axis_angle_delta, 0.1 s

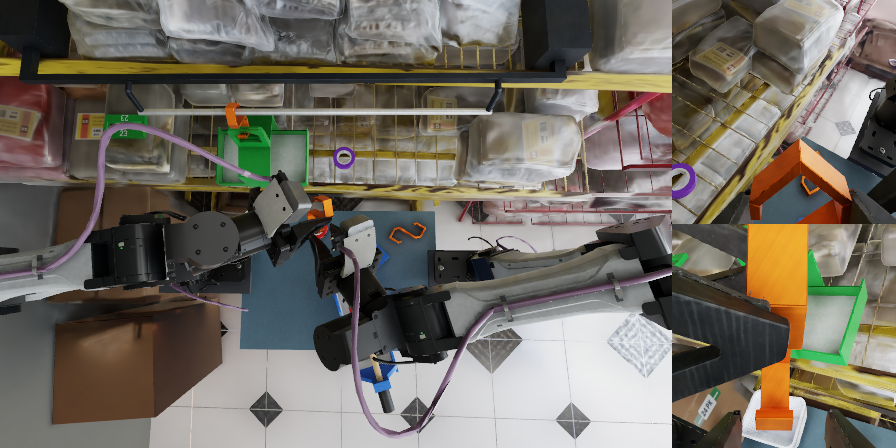R 51 25 227, 75 52 -40, 38 -84 -38, 34. L 85 34 274, 37 -82 -43, -86 -48 18, 37. Camera 0 -4 775, 13 2 -99, 1 -100 -2

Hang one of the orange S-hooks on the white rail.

right position: 0.2 0.6 0.3; rotation: 0.66 0.62 0.42 2.4; gripper: 3.4
left position: 0.0 0.0 0.0; gripper: 0.0
